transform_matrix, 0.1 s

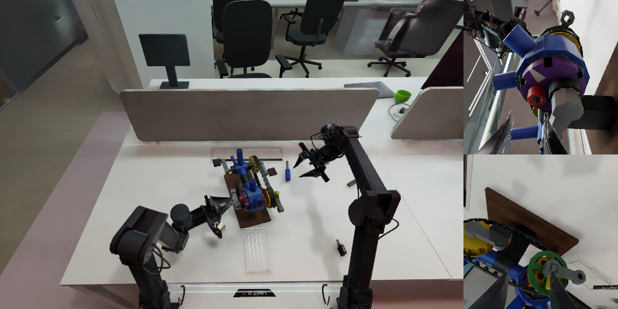R 424 -194 193, 7 56 -83, -76 -51 -41, 37. L 310 70 162, 45 -89 3, -3 -4 -100, 27. Camera -120 72 890, 67 0 -74, -1 -100 0
right matrix: 0.648 -0.758 0.068 0.424 -0.655 -0.510 0.557 -0.194 -0.387 -0.406 -0.828 0.193; gripper: 0.037
left matrix: -0.894 -0.028 0.447 0.310 -0.445 -0.042 -0.894 0.070 0.044 -0.999 0.026 0.162; gripper: 0.027

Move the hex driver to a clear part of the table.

right matrix: 0.753 -0.647 0.123 0.445 -0.621 -0.635 0.460 -0.204 -0.220 -0.422 -0.879 0.182; gripper: 0.038
left matrix: -0.835 -0.142 0.531 0.323 -0.536 -0.004 -0.844 0.084 0.122 -0.990 -0.073 0.130; gripper: 0.026
